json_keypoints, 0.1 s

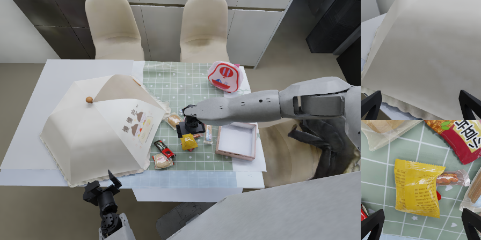R 439 -198 100, 1 0 -100, -34 -94 0, 88. L 449 260 170, 94 2 -34, 2 -100 0, 89. Base. Head -32 64. Camera 181 20 964, 37 -23 -90, -53 -85 0
{"right": {"points": [438.6, -198.3, 219.7, 457.9, -147.3, 99.9, 421.0, -249.3, 99.6]}, "left": {"points": [336.4, 257.1, 211.2, 450.3, 205.5, 169.7, 447.7, 314.4, 170.0]}, "base": [0.0, 0.0, 0.000], "head": [-0.552, 1.123]}

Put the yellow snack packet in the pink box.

{"right": {"points": [439.6, -197.4, 194.8, 459.3, -146.7, 74.5, 419.8, -249.4, 75.0]}, "left": {"points": [336.2, 257.1, 211.0, 450.1, 205.4, 169.5, 447.5, 314.3, 169.7]}, "head": [-0.551, 1.123]}
